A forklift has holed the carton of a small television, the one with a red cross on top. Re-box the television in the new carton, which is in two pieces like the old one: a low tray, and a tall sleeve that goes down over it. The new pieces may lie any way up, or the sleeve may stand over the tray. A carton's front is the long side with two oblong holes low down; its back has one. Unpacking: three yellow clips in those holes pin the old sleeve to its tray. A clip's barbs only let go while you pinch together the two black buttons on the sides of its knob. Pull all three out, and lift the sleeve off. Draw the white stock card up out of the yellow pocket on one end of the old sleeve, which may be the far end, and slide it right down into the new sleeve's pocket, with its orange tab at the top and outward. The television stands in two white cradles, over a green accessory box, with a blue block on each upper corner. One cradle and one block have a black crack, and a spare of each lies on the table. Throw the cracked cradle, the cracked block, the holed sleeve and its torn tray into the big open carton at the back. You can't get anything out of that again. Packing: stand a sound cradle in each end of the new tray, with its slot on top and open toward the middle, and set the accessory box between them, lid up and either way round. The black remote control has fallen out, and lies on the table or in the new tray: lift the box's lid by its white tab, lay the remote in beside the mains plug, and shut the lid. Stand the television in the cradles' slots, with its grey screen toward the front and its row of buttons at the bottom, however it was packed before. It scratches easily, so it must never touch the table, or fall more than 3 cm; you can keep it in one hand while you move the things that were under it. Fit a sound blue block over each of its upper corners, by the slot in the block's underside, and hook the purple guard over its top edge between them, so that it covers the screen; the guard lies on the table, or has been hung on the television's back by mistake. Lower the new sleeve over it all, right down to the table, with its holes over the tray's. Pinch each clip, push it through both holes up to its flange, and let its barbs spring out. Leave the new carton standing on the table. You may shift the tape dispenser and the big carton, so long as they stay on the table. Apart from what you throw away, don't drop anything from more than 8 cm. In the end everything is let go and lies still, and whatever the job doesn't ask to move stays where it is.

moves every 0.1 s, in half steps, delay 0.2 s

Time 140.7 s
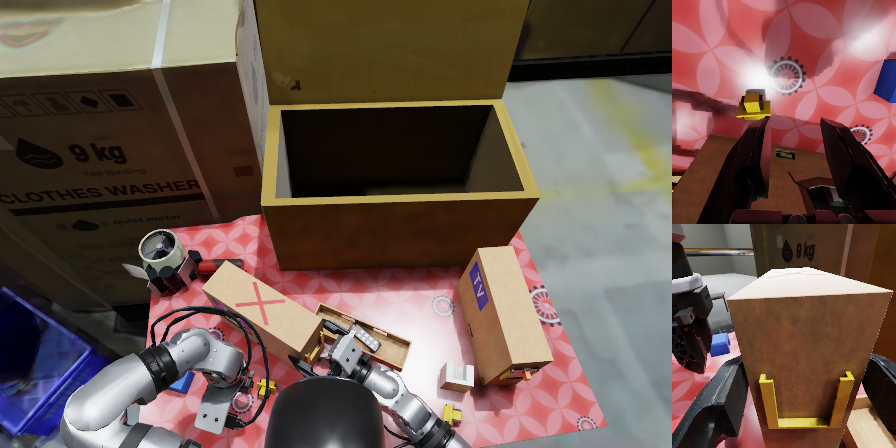C556 R477692313414498552552501586079e551694256 L447711294492600500404492526038e421640273

R478494506
R480492506
R482492506
R482492506
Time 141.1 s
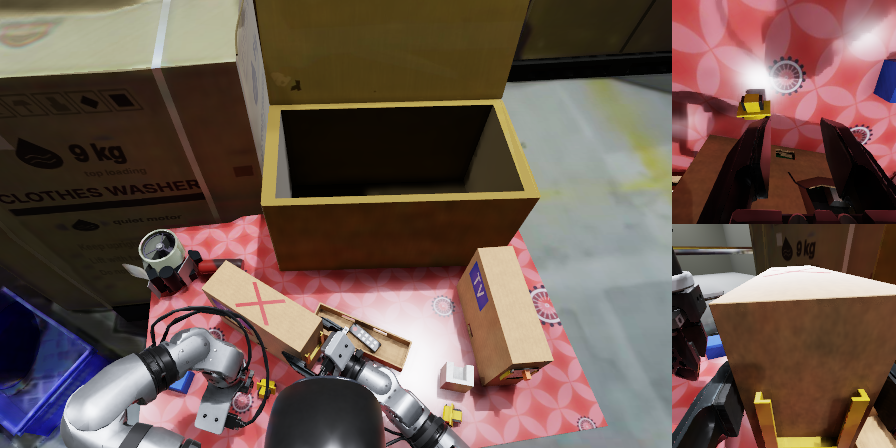C556 R474693315414499552552501586079e548695259 L447711294492600500404492526038e421640273

R482490506
R486490501502498500460
R490490499502498500460
R492490499504498500460
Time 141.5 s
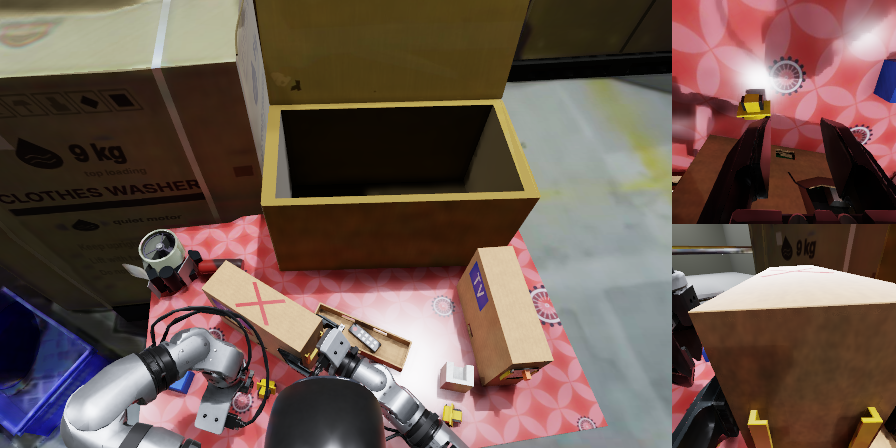C556 R473693316414499552552501586075e547695260 L447711294492600500404492526038e421640273

R492490499504498500460
R492492499504498500460
R492490499
R494492497
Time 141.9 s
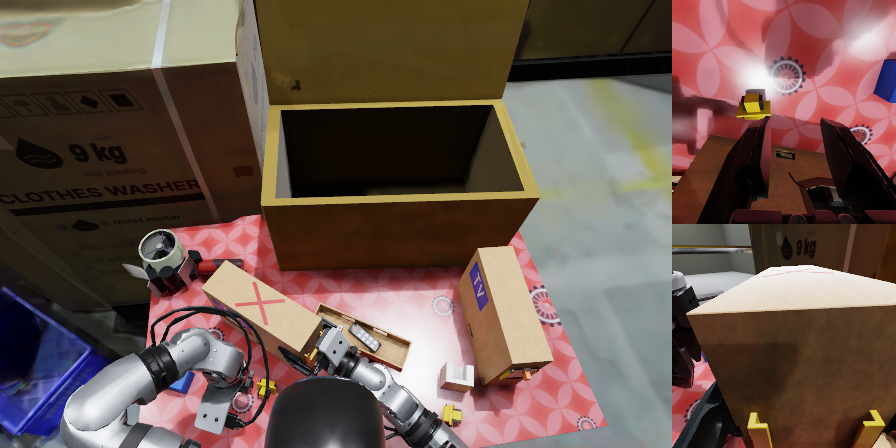C556 R472693316414499552552501586072e546695260 L447711294492600500404492526038e421640273

R494492497
R492490499
R494490499
R494492497
R494490497
R492490499
R492490499
R494492497
R494490497
R494490497
R494492499
R494492499
R494492499
R494492499
R494490499
R494492499
R496492498
R496492496
R496492498
R496492498
R496494498
R496492498
R496492498
R496464498
R496438498
R498416498
